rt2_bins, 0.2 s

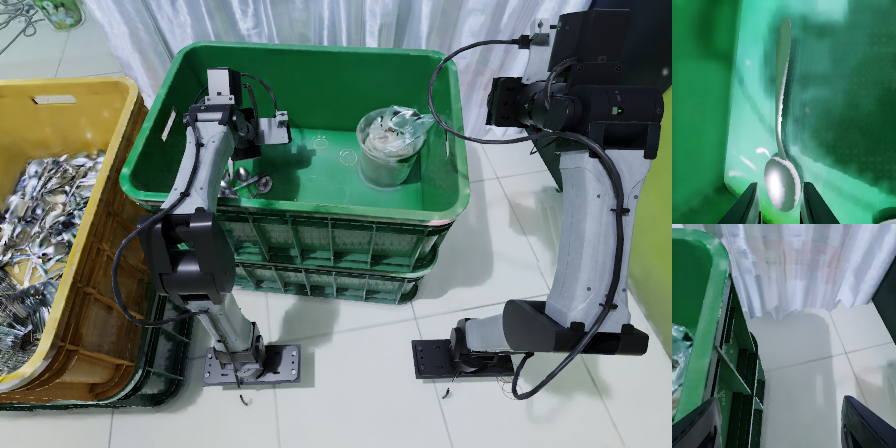R 330 -253 522, 78 -6 -62, -8 -100 0, 59. L 462 222 308, 58 -3 -81, -81 -13 -57, 21. Camera -120 33 941, 48 0 -87, -3 -100 -2

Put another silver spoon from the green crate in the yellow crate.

0 128 128 128 128 128 128 99 128 128 128 128 127 128 199
